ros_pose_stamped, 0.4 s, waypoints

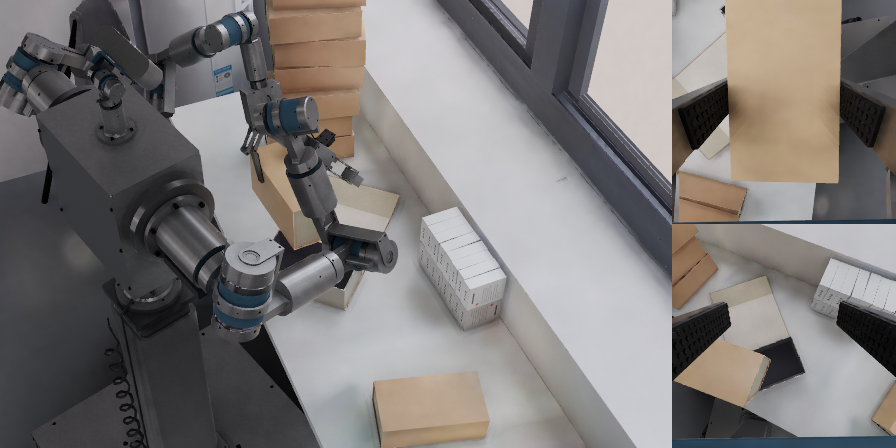R 433 -108 357, 59 10 -80, 17 -99 0, 91. L 390 74 241, -7 -34 -94, -98 18 1, 74. Camera -545 -1304 1840, 43 53 -73, 78 -63 0
right_pose: {position: {x: 0.4328, y: -0.1077, z: 0.3572}, orientation: {x: -0.945, y: -0.080, z: -0.315, w: 0.028}}
right_gripper: {position: 0.0911}
left_pose: {position: {x: 0.3902, y: 0.0740, z: 0.2414}, orientation: {x: 0.633, y: -0.754, z: 0.109, w: 0.136}}
left_gripper: {position: 0.0739}

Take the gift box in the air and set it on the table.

right_pose: {position: {x: 0.4316, y: -0.1075, z: 0.3554}, orientation: {x: -0.946, y: -0.081, z: -0.312, w: 0.029}}
right_gripper: {position: 0.0934}
left_pose: {position: {x: 0.3919, y: 0.0810, z: 0.2391}, orientation: {x: 0.634, y: -0.753, z: 0.112, w: 0.136}}
left_gripper: {position: 0.0325}
